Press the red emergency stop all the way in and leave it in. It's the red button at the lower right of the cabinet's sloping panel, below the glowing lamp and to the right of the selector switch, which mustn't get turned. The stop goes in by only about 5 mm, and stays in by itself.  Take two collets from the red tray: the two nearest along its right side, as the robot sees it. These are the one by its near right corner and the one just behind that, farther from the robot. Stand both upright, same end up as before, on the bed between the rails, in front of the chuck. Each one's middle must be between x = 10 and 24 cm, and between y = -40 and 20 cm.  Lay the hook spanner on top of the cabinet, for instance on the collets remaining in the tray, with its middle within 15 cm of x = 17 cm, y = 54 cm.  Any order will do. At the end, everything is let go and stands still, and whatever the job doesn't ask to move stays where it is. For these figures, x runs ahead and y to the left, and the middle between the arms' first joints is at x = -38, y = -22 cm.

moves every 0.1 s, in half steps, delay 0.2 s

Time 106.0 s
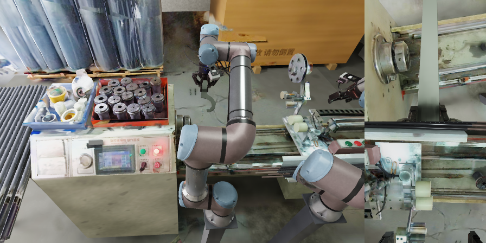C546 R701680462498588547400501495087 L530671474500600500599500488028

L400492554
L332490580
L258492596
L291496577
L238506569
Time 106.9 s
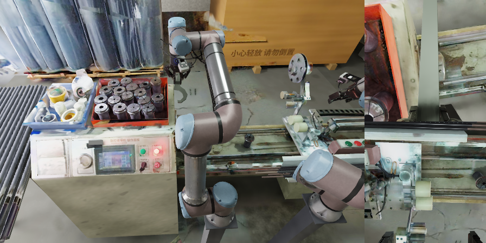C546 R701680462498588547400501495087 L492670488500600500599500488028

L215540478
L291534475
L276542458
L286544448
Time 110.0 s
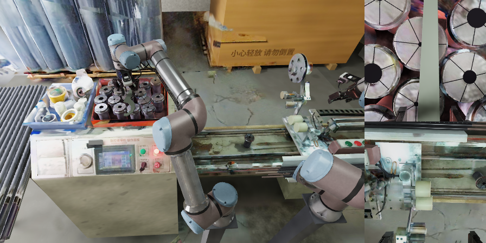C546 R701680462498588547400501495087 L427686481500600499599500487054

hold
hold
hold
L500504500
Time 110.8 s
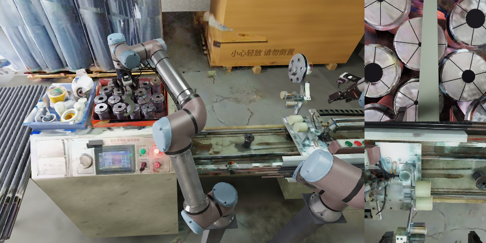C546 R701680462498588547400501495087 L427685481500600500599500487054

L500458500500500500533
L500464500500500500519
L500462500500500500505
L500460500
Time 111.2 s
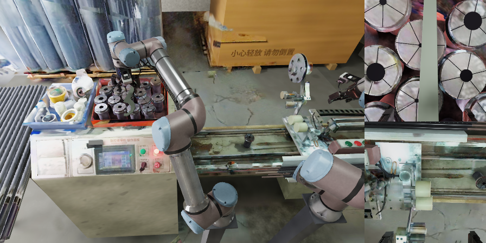C546 R701680462498588547400501495087 L427682481500600499599500487087

L500456500
L500452500
L500462500
L500472498
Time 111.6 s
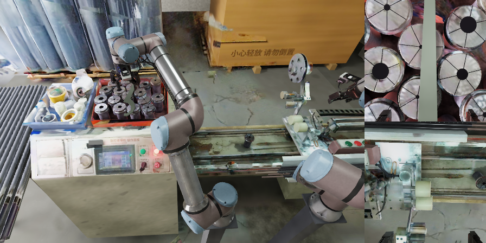C546 R701680462498588547400501495087 L427677482500600499599500487087

L502484498
L502490498
L500494500
L500496500
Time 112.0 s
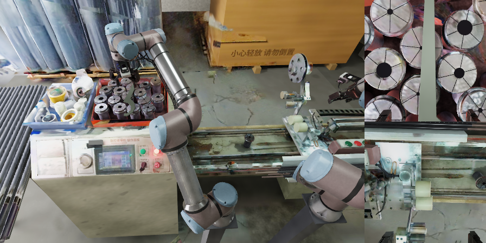C546 R701680462498588547400501495087 L427674481500600499599500487087

hold
hold
hold
hold
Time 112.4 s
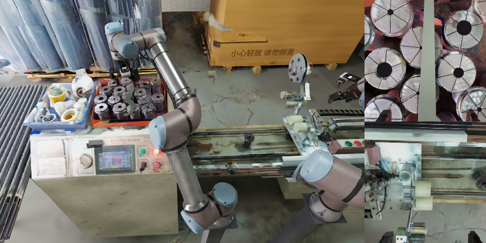C546 R701680462498588547400501495087 L427673481500600499599500487087

hold
L510500500500506500500
L537494503500520500500
L574490504500542500500
L616480502502564500500
L652482495502584500500
L672488485502594500500
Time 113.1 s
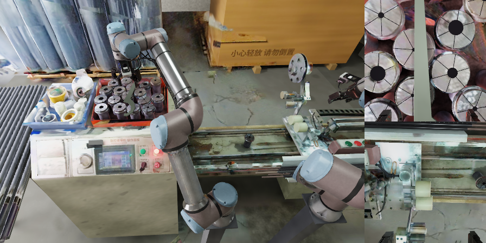C546 R701680462498588547400501495087 L432673482500600499597500477087

L676496474502598500500
L661504467500588500500
L626508469500570500500
L585506475500548500500
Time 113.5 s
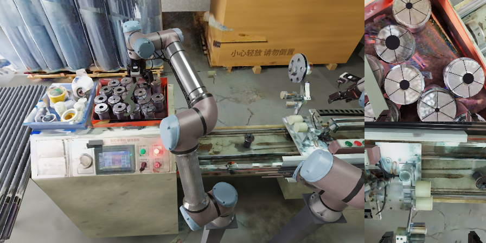C546 R701680462498588547400501495087 L449672481500600500584500446087

L550504484500528500500
L527502491500516502500
L513500495500508502500
L507498497
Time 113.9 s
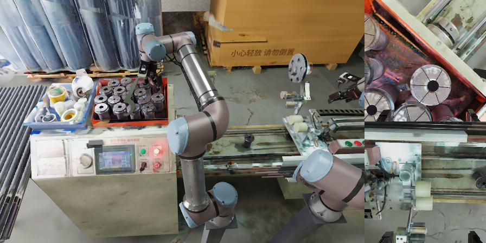C546 R701680462498588547400501495087 L462673478500600499569499427087

L504498497
hold
hold
hold
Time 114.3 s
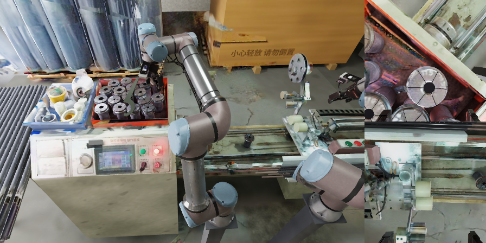C546 R701680462498588547400501495087 L463673478500600499567500426087

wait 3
L503510504
L508522509
L511532512
L515538513
L515542515
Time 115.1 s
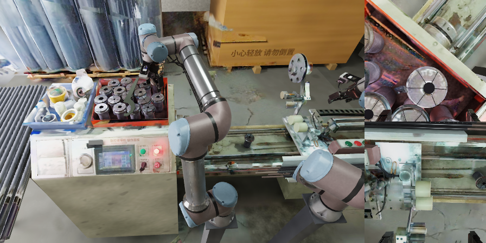C546 R701680462498588547400501495087 L463674478499600500567500426087

L517544515
L518544517
L515540515
L512540510
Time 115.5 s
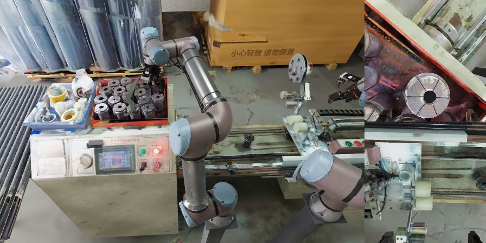C546 R701680462498588547400501495087 L465679480499600500567500426087

L507538507
L505538503
L502536502
L502534502
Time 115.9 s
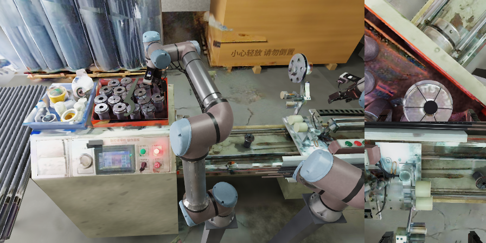C546 R701680462498588547400501495087 L466684481499600500567500426087

L502532500
L502528500
L502526500
L502522500
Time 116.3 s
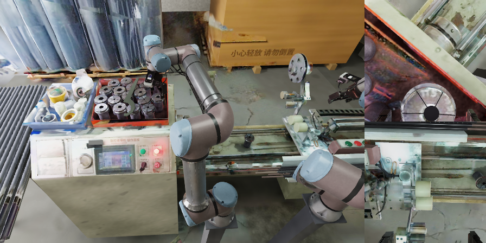C546 R701680462498588547400501495087 L466688481499600500567500426087

L500522500
L500520500
L500518500
L500516500
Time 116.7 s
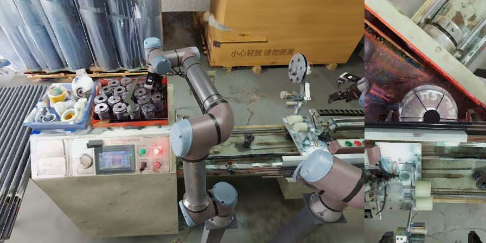C546 R701680462498588547400501495087 L466690481499600500567500426087

L500514500
L500514500
L502512500
L502512500
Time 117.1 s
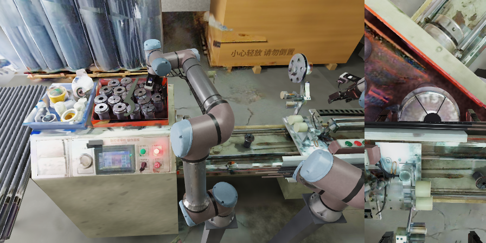C546 R701680462498588547400501495087 L466692481499600500567500426087

L502510500
L500510500
L500508500
L500508500
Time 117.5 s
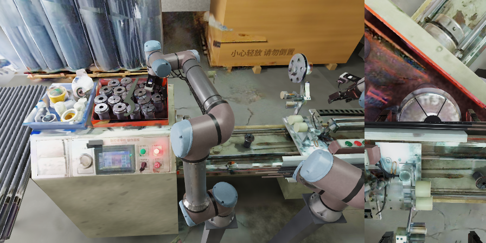C546 R701680462498588547400501495087 L466694481499600500567500426087

L500508500
L500508500
L502510500
L502510500
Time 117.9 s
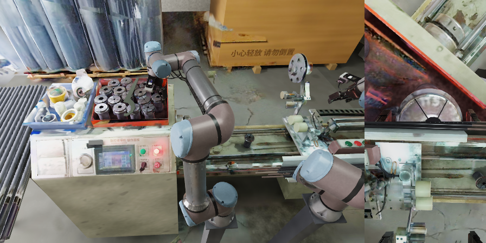C546 R701680462498588547400501495087 L466695481499600500567500426087

L502510500
L500508500
L500506500500500498460
L500504500500500498460
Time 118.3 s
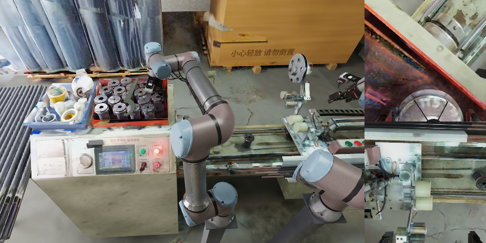C546 R701680462498588547400501495087 L466696481499600500567500426087

L500502500500500498460
hold
L500502500500500500460
L500502500500500500460
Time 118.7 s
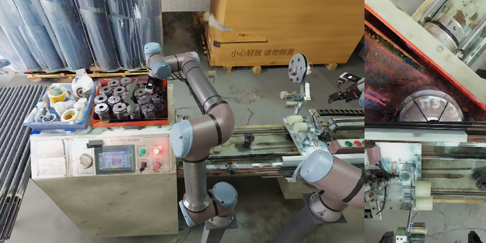C546 R701680462498588547400501495087 L466696481500600500567500426076

L500502500500500500460
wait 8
L500490500
L500478500
L500466500
L500454500
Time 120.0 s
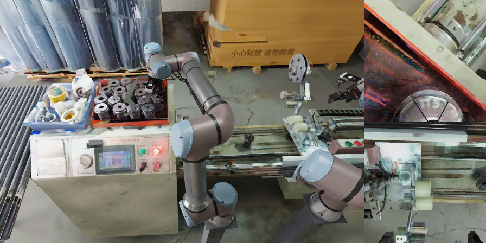C546 R701680462498588547400501495087 L466696481500600500567500426076

L500446500
L500454500
L500452500
L500452500
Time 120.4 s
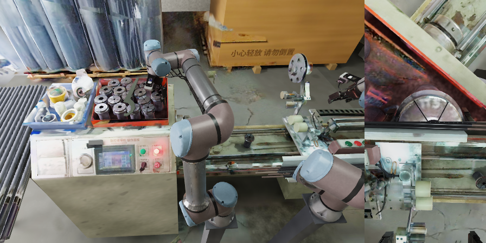C546 R701680462498588547400501495087 L466691481500600499567499426076

L500448500
L500446500
L500444500
L500454500
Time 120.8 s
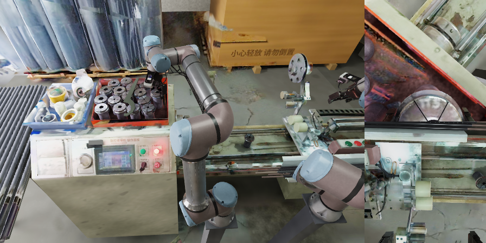C546 R701680462498588547400501495087 L466687481500600499567499426076

L511458502
L521464502
L529466502
L537466503
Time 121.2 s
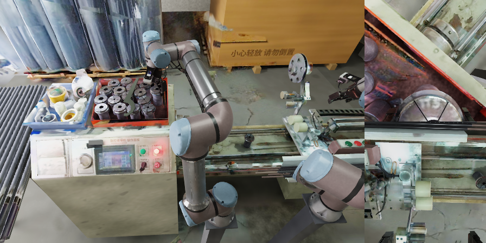C546 R701680462498588547400501495087 L467681481500600499568499426076

L541464502
L543460500
L543460500
L543462500
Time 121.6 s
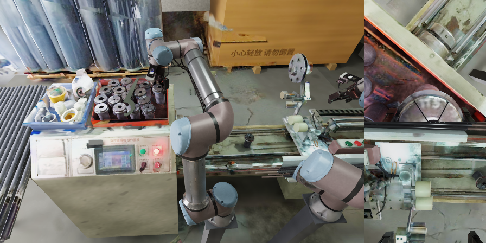C546 R701680462498588547400501495087 L471679481500600499567499426076

L533468500
L535468501
L535468501
L539466501
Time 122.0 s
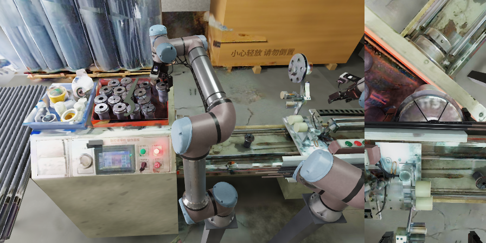C546 R701680462498588547400501495087 L475676482500600499567499426076

L541464500
L543462500
L543462500
L543462500
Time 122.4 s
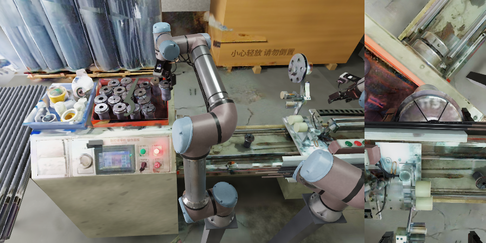C546 R701680462498588547400501495087 L480673482500600499567499426076

L543462500
L535468499
L524474499
L514480499
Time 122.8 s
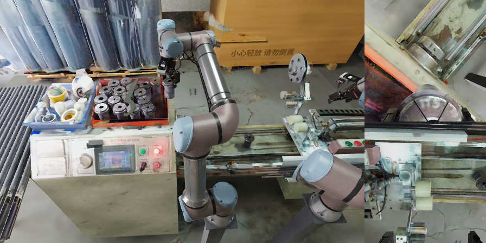C546 R701680462498588547400501495087 L485669482500600499567499426076

L508484498
L504488497
L504490497
L502490498
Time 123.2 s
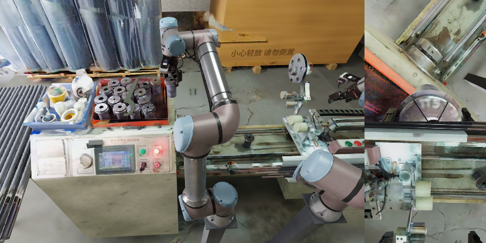C546 R701680462498588547400501495087 L486668482500600499567499426076

L502492498
L500496500
hold
hold
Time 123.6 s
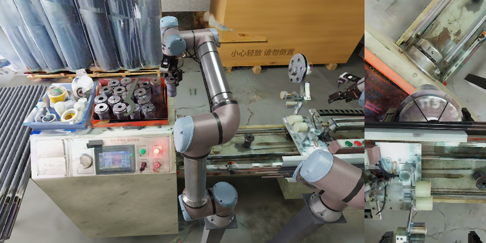C546 R701680462498588547400501495087 L487667482500600500567500426076

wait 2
L503510507
L514530528500504500490
L530562557500508500490
L553604594500514500490
L579648625500520500490
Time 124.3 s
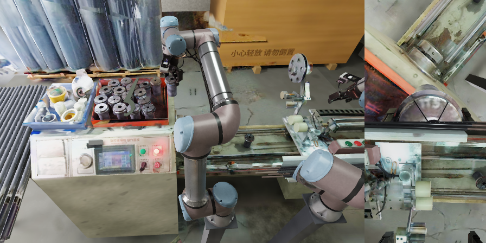C546 R701680462498588547400501495087 L487668484500600500567500426076

L609690650500526500490
L593660620498522500490
L618690626498526500490
L645722625498530500490
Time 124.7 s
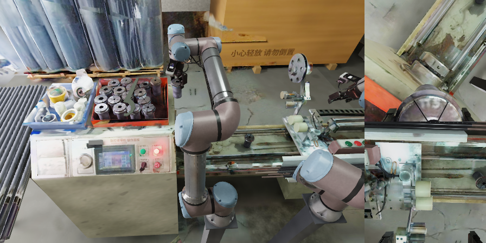C546 R701680462498588547400501495087 L497685499500600501560501420076

L621684597498524500490
L653720595500530500490
L614666563500522500490
L648704559500528500490
